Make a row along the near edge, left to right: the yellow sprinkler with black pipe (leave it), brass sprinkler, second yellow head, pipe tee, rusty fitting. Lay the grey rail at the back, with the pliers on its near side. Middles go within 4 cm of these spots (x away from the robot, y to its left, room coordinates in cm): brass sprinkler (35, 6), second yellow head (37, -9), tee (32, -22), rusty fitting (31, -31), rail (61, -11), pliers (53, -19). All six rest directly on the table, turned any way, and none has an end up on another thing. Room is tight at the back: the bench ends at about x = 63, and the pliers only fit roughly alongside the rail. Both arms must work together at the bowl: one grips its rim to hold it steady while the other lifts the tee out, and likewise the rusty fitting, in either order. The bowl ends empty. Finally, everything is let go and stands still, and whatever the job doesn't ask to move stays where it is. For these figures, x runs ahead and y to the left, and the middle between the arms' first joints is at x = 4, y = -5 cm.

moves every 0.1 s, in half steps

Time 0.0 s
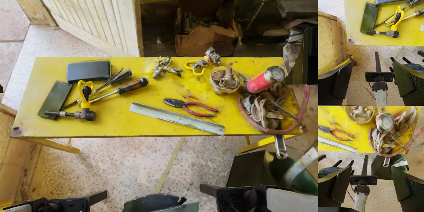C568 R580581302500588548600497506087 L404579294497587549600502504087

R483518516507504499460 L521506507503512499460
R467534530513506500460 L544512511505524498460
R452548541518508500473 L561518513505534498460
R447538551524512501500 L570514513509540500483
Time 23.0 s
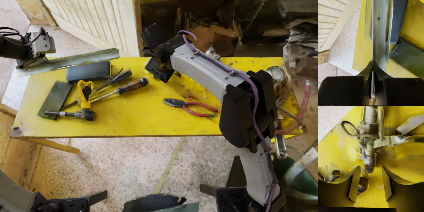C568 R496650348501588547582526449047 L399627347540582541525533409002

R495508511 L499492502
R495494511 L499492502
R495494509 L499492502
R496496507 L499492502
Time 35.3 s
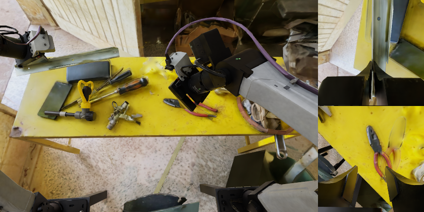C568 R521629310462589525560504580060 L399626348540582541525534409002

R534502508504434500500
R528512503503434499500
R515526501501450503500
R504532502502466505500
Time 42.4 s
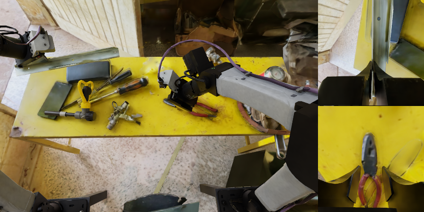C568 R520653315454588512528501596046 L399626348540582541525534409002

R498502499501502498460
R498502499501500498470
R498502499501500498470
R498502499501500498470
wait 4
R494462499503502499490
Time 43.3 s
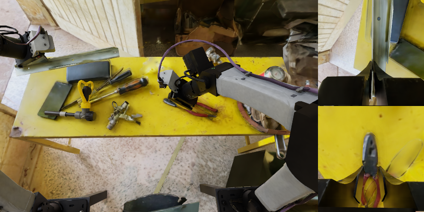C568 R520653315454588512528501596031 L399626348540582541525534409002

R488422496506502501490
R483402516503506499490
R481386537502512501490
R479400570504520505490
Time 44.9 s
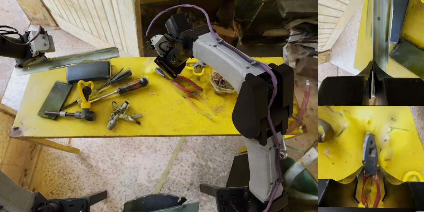C568 R509650346463590524555501583031 L399626348540582541525534409002

R509518527506498510490
R510522523504498509490
R510520523504498509490
R510516525504498509490
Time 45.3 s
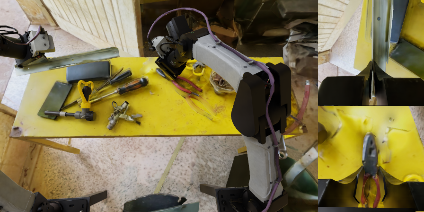C568 R510652347463590524555501583031 L399626348540582541525534409002

R510516523504498509490
R511514519503498508490
R511514519503498508490
R514506516502498505490
R519498516503498504490
R519498516
R519500516
R519500516
R519500516
R519500516
R519500516
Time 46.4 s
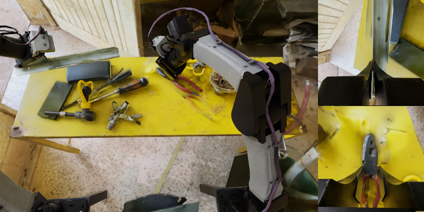C568 R511653348462589524555501583031 L399626348540582541525534409002

R515500514
R506500510
R497500505
R491500500
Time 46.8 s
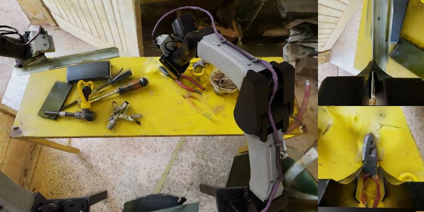C568 R513653350462589525555501583031 L399626348540582541525534409002

R491500500
R491500500
R491500500
R491500500
R491500500
R491500500
R493500501
R493500501
R495500502
R495500502
R496500503
R495500502
R496500503
R496500503
R496500503
R495500502
R495500502
R496500503
R496500503499500502536
R496500503500500500536
R496500503500502500532
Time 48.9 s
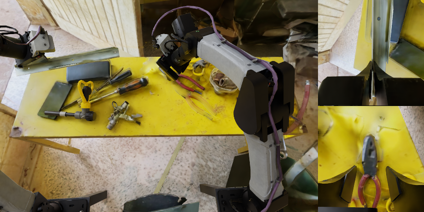C568 R513652351461588526555500584065 L399626348540582541525534409002

hold
R502502496
R503502495
R504504493
R505458489499502502500
R509412487500502504500
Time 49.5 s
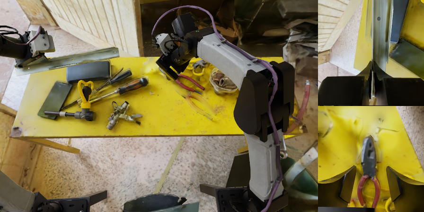C568 R512652351460588526554500584066 L399626348540582541525534409002

R527374482
R543338482
R541354485
R534396486508518502500
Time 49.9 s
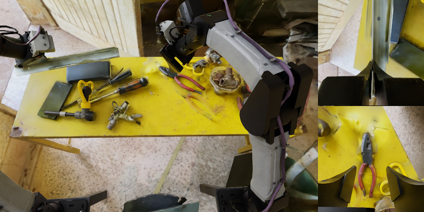C568 R515637352458586529555499584066 L399626348540582541525534409002

R521448481506534501500
R519474481504546502500
R517472493507556504500
R513458505513560505500
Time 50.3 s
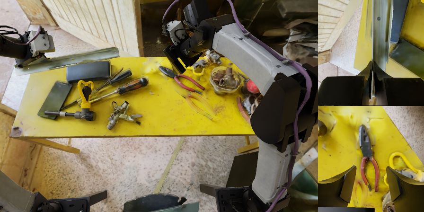C568 R519638349464587534569500573066 L399626348540582541525534409002

R513444509517562506500
R512440511519562507500
R515444510519562507500
R518450509517564506500
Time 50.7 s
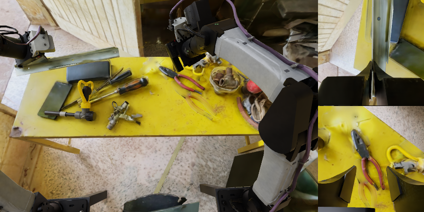C568 R520635350472584546585499553066 L399626348540582541525534409002

R520454508516564508500
R520454508516564508500
R523454507516564508500
R525452508519566507500
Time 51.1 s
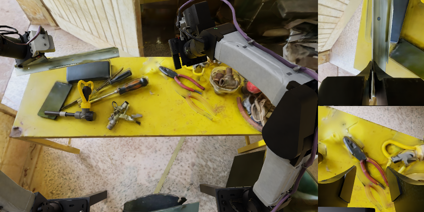C568 R522635351482583553595499532066 L399626348540582541525534409002

R526452507519566507500
R531460496514566503500
R536466487509566500500
R535472493509566500500
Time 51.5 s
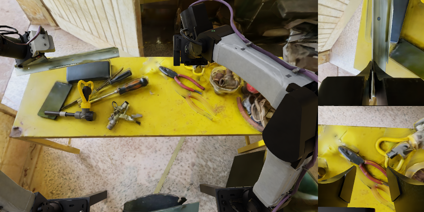C568 R524635353498580560600501502066 L399626348540582541525534409002

R533476501509566500500
R532476503512566499500
R531474505513566500500
R531486500512564499500
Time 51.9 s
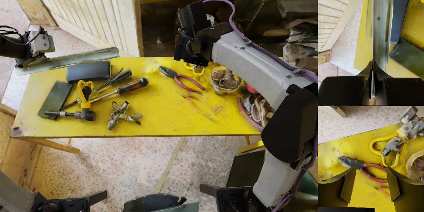C568 R527632355512577562597504475066 L399626348540582541525534409002

R533496497508564497500
R535498498508564497500
R535496498508566497500
R534494495509566496500
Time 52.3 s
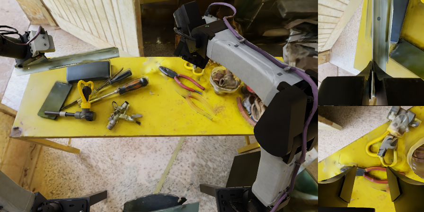C568 R529632357527576560586509450066 L399626348540582541525534409002

R536494491507566495500
R538494488507564495500
R539496486505564494500
R549498487506564492500
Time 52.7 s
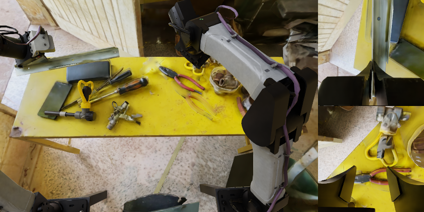C568 R531632359539575553569514429066 L399626348540582541525534409002

R560500488505562491500
R558500483502548488500
R558500487501532489500
R556500495501520489500
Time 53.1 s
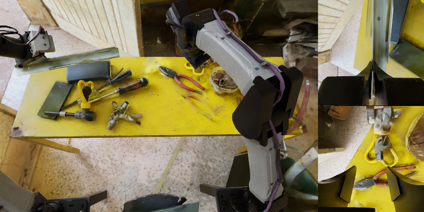C568 R533633360546575548556517419066 L399626348540582541525534409002

R557500502503514490500
R555504503502510492500
R547500504502506492500
R534486504504504493500
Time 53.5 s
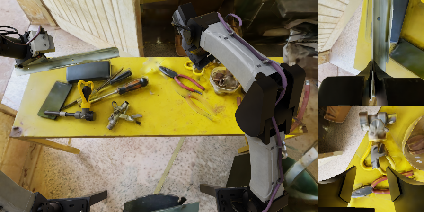C568 R538637361548575545553516417066 L399626348540582541525534409002

R524478501505504494500
R522482491500504491500
R526488484497504489500
R530492482494504486500
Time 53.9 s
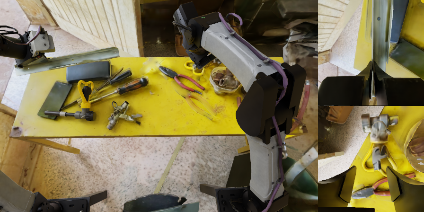C568 R538637362548574546553517417066 L399626348540582541525534409002

R530494482492506485500
R530492482494506486500
R529492483494506486500
R528492485496506487500
R528492485496506487500
R528492485496506487500
R528492485496506487500
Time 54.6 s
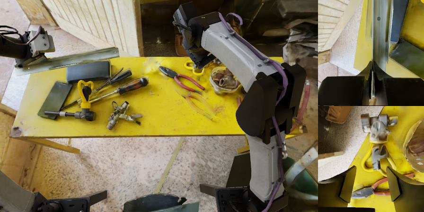C568 R538637362548575546553517417066 L399626348540582541525534409002

R528492485496506487500
R526492489497506489500
R520492492497504492500
R513492496498504495500
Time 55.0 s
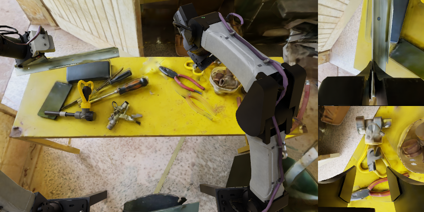C568 R540637360551574544553512416066 L399626348540582541525534409002

R512492499
R508492502
R509498500
R509502500
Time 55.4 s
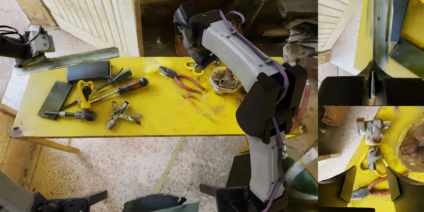C568 R541635360552573544553512416066 L399626348540582541525534409002

R509504500
R509504500
R509504500
R509504500
R506504501
R504504500
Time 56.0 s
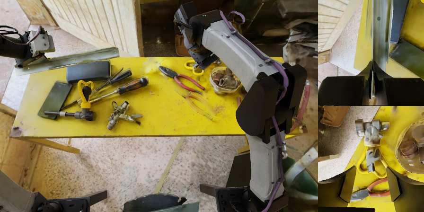C568 R542636360553573543553511416066 L399626348540582541525534409002

hold
hold
hold
R510510521505500496493
R520520540509500491493
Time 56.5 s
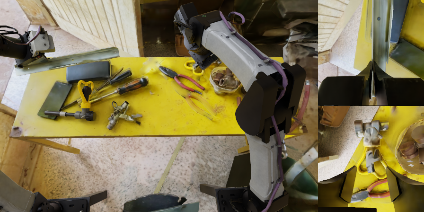C568 R543636361554572543552511415062 L399626348540582541525534409002

R534540551504500484495
R541550555500498482500
R531538545498496486500
R527530534497494487500
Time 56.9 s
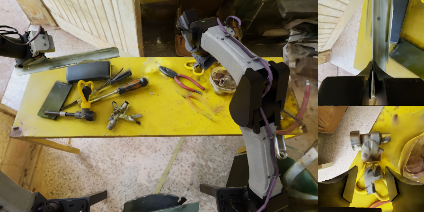C568 R549646366561569540551504414060 L399626348540582541525534409002

R521518533501494489500
R512508529504494493500
R509518522502494496500
R505522516498494499500
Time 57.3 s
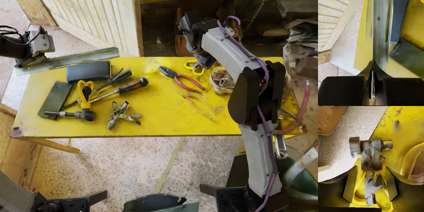C568 R552648368562567540552502415060 L399626348540582541525534409002

R505526512
R504532509497496501500
R501530507496496503500
R501532503495494502500
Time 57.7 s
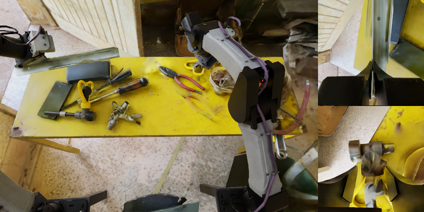C568 R554650370563567539552501415060 L399626348540582541525534409002

R497528501495494502500
R495522502496494503500
R496512498495496502500
R500504496493496501500
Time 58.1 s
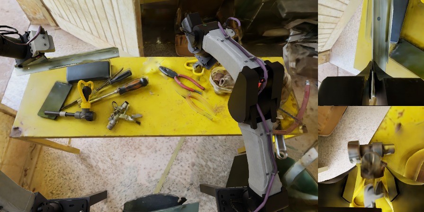C568 R554651370563567539553501415060 L399626348540582541525534409002

R498504495493496501500
R497502496496496500500
R497504496496496500500
R496504498496496500500
R496504498496496500500
R496504498496496500500
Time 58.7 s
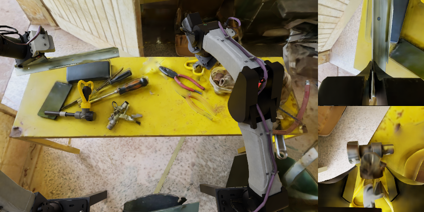C568 R554651370563567539553500415060 L399626348540582541525534409002

R496504498496496500500
R496506498496496500500
R496504498
R496504498
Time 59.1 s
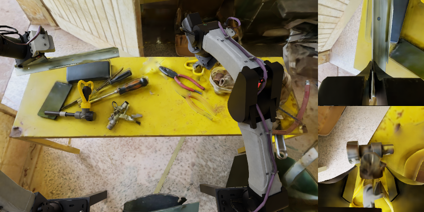C568 R555651370563567539553499415060 L399626348540582541525534409002

R496504498
R496504498
R496504498
R498502499499498502460
R499500502500500500460
R500500500500500500460
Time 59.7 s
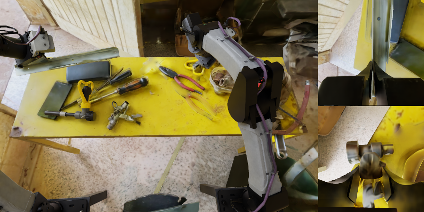C568 R555651370563567539553499415046 L399626348540582541525534409002

R499500502500500500460
R499500502500500500460
hold
hold
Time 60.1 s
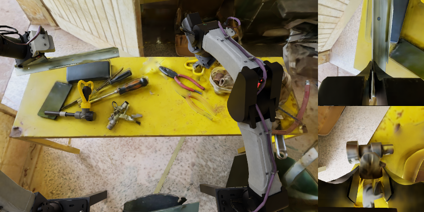C568 R555651370563567538553499415046 L399626348540582541525534409002

hold
R491472495504498502490
R482444491505498503490
R476416485508496502490
R480418487508498502490
R473392482512498504490
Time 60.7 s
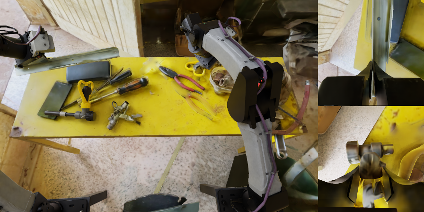C568 R555650367564568536553495415046 L399626348540582541525534409002

R469366477515498506490
R465348471516498504490
R471364478518498505490
R459384466515490506490
